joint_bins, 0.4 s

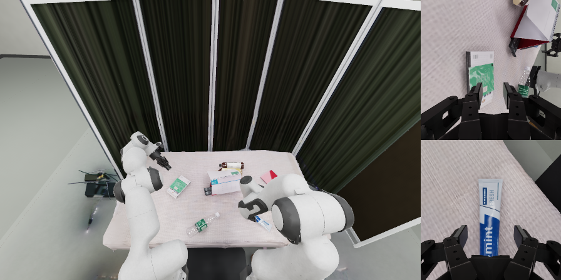R joints -11 3 20 -158 -31 140 113, 318 -248 65, -20 -34 -92, -85 52 -1, 65. L joints 26 62 -4 -55 -28 72 9, 603 364 126, -39 -71 -58, -28 -51 81, 30. Camera -111 48 1163, 70 2 -72, 4 -100 2

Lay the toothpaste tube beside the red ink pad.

129 140 124 131 113 134 140 195 128 128 128 128 128 129 128 89
